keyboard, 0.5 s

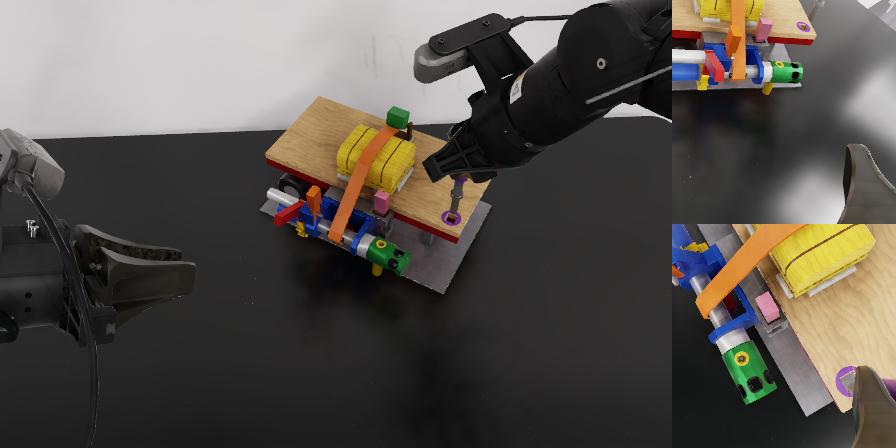R 111 389 384, -25 87 43, 86 0 51, 15. L -133 340 230, 77 50 40, 60 -36 -71, 22. Camera 567, -2 78 62, 100 3 0

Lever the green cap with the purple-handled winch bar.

R> f1 x15
